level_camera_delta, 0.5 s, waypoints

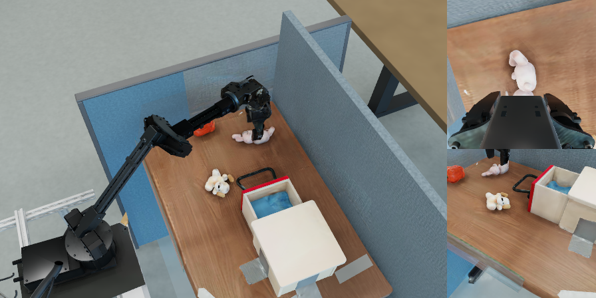R 77 905 708, 6 100 6, 20 4 -98, 56. Camera 962, 0 82 58, 100 0 0

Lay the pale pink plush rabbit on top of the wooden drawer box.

R502538503500500500500
